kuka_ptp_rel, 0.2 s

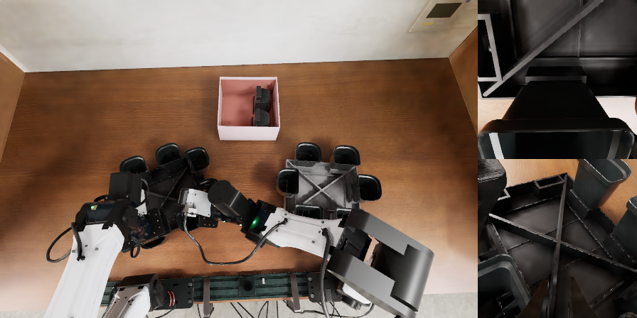R joints 57 102 44 26 -11 -21, 225 153 102, 29 78 -55, 96 -21 20, 12. L joints 3 65 37 -63 0 -18, 150 253 87, 0 -1 -100, 35 -94 1, 75. Camera 66 22 794, 37 -1 -93, -4 -100 -1

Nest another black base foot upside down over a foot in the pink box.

R: GRIP(11.9)
L: PTP_REL {A1 0.18, A2 -1.53, A3 4.00, A4 -4.32, A5 0.14, A6 0.16}
L: GRIP(68.3)
